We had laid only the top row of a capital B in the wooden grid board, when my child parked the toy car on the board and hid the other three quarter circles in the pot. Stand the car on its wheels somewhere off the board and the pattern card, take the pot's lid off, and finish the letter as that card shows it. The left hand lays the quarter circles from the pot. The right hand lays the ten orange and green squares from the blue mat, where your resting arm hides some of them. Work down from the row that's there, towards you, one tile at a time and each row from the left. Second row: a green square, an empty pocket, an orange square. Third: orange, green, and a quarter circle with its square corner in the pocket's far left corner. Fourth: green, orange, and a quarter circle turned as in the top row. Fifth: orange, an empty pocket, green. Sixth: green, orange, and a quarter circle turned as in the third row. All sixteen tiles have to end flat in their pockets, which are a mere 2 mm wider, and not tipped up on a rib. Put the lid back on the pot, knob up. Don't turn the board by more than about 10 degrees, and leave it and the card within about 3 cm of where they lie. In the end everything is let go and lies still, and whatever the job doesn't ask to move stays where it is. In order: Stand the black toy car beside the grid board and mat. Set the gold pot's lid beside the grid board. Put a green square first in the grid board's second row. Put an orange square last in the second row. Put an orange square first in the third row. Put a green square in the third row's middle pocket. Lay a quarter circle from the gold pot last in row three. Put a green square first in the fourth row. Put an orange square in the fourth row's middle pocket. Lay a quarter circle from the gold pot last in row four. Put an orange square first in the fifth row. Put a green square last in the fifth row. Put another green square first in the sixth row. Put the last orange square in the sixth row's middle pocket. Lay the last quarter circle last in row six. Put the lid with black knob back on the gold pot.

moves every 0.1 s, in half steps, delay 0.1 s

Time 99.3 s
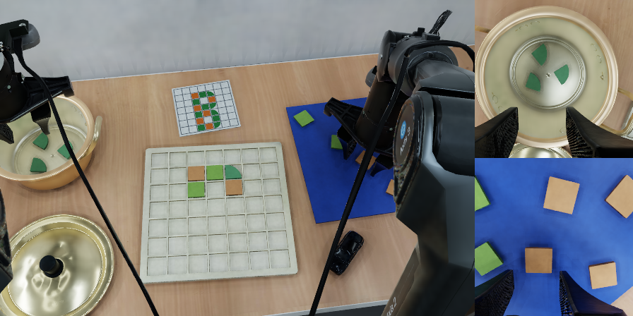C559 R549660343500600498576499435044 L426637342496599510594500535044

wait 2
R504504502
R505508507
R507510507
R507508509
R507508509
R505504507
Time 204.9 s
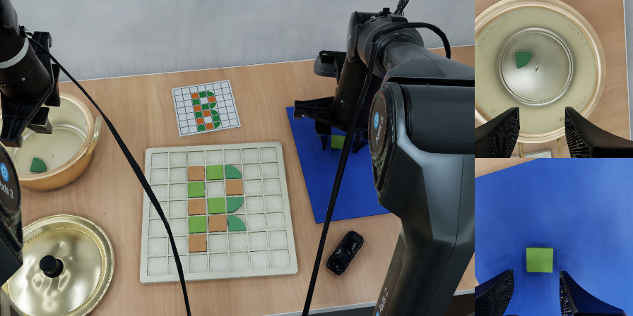C559 R541660351500600498599500485044 L431637349497599512507488599042

hold
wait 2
R502506504
R501510506
R501512508
R501512508
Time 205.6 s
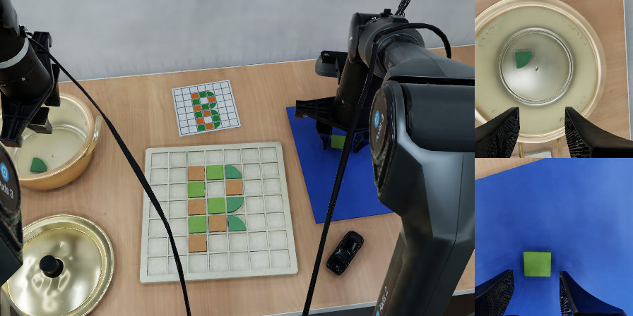C559 R541661352500600499599500485044 L431637349497599512507488599042

R501510510
R501506506
R502502504
hold
hold
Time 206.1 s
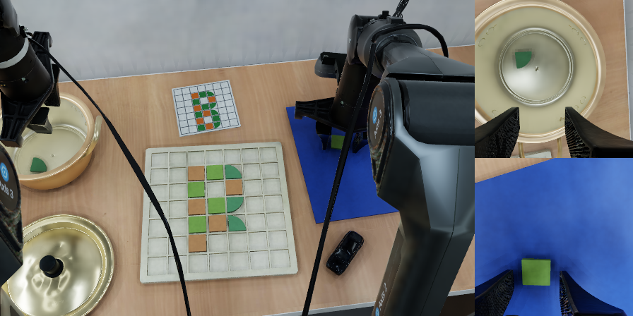C559 R541662353500600499599500485044 L431637349497599512507488599042

R500500502500500500473
R500500502500500500473
R500500500500500500486
R500500500500500500494
R500500500500500500494
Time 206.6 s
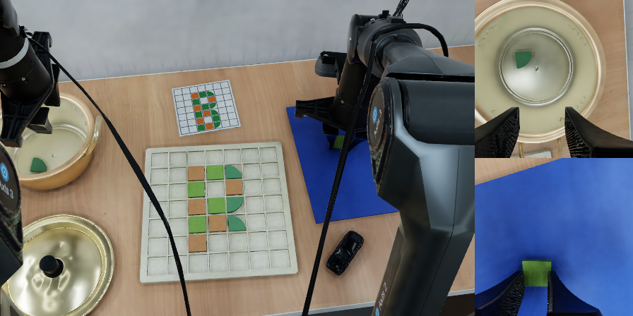C559 R542662353500600499599500485024 L431637349497599512507488599042

R500500500500500500494
R500500500500500500504
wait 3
R500490502502500498500
R500480504506500499500
R500464504
R500448504
R483454476500498498500
R466466446494494497500
R457480422490494497500
R465492437490494497500
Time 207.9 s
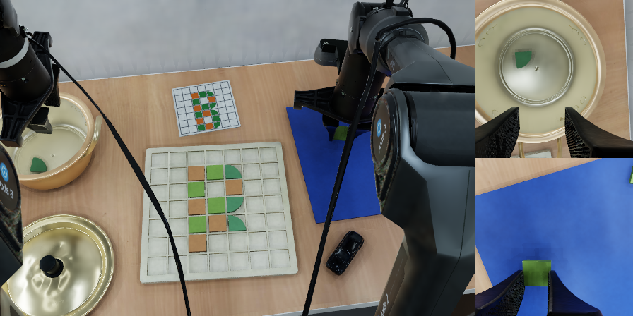C559 R538654350500600502599500487024 L431637349497599512507488599042

R469496436490494497500
R464496429491492495500
R460498417491492495500
R469498436493494495500
R469498436493494495500
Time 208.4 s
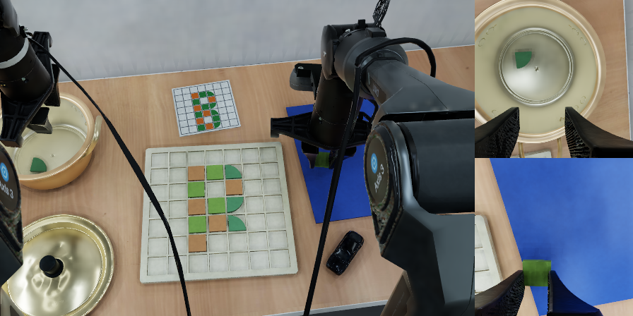C559 R530654337501600497600499492024 L431637349497599512507488599042

R466498429493494495500
R461500419493492493500
R471500438495494495500
R471500438493494495500
R468500432493494495500
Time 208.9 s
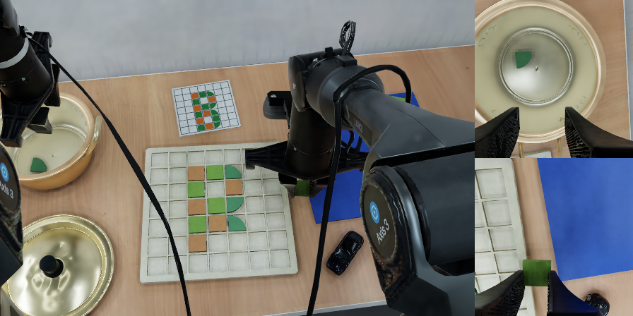C559 R522653326503600494600497496024 L431637349497599512507488599042

R461500419491492495500
R474500434493494495500
R467502440493496495500
R457504440491496495500
R451506438491494495500
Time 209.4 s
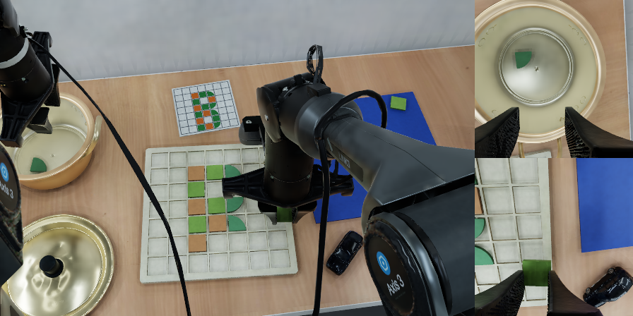C559 R515653316505600492600495501024 L431637349497599512507488599042

R464506445491496495500
R470510464490496497500
R473514477490496497500
R476518485490496497500
R477516489491496495500
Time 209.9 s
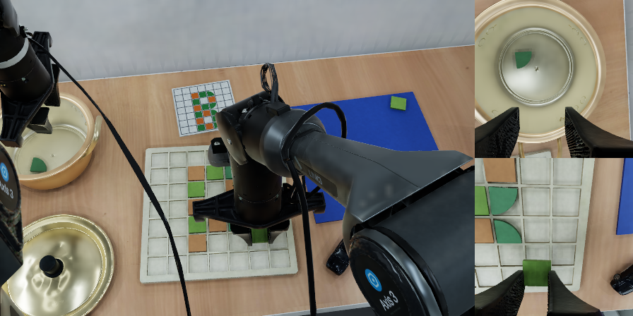C559 R507655309507599488600494506024 L431637349497599512507488599042

R485510494494498497500
R487508494
R489508495
R486508496
R486508496
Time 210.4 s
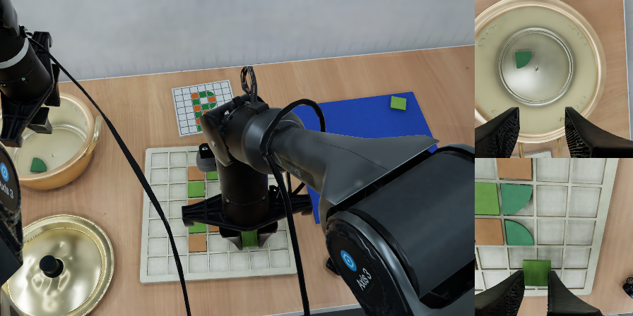C559 R504657309508599485599493507024 L431637349497599512507488599042

R486508498
R486508498
R490506499
R494504497
R497502496
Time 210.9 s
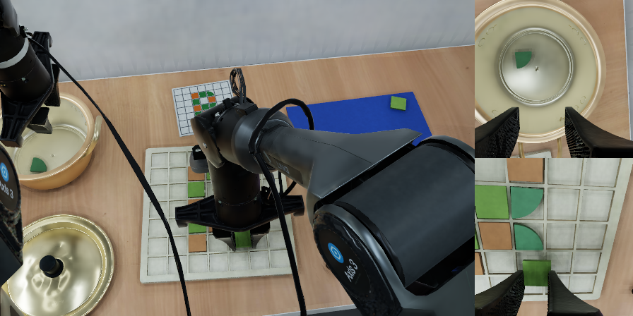C559 R502658309508599485599493507024 L431637349497599512507488599042

R497502496
R498502496
R498502496
R498502496
R498502496
R498502496
R498500496
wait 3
